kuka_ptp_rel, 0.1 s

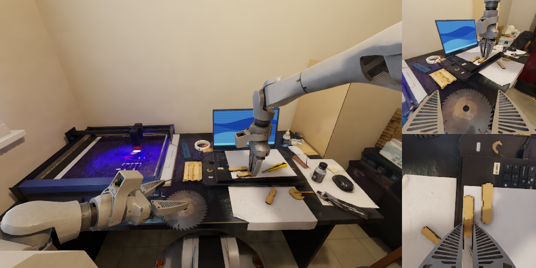R joints 24 -28 -135 -79 44 -27 56, 315 -202 58, 0 0 -100, 100 9 0, 19. L joints 125 25 -22 -151 -15 44 -44, 140 123 131, 63 -62 -47, -71 -71 0, 119. Base. Camera -237 25 571, 87 1 -49, 0 -100 -2

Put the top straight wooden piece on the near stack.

R: GRIP(13.7)
L: GRIP(118.7)
